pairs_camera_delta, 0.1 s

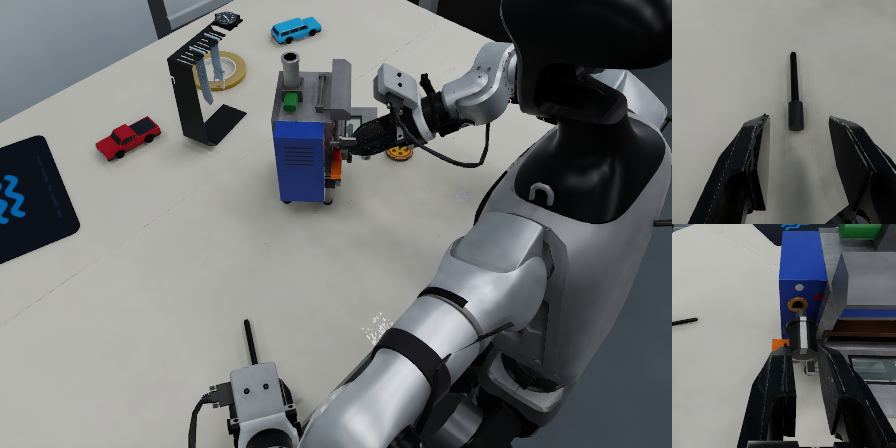R 30 -112 786, -87 29 40, 2 -79 61, 17. L -94 198 687, -23 -35 91, 97 -19 17, 38. Camera 711, 0 -61 -79

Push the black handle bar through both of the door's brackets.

R: position x=+0 y=+0 z=+0 rotation rx=+0.0 ry=-0.1 rz=+0.0 grip=-17 | L: position x=+3 y=+11 z=-3 rotation rx=-1.9 ry=+0.1 rz=-0.7 grip=-1
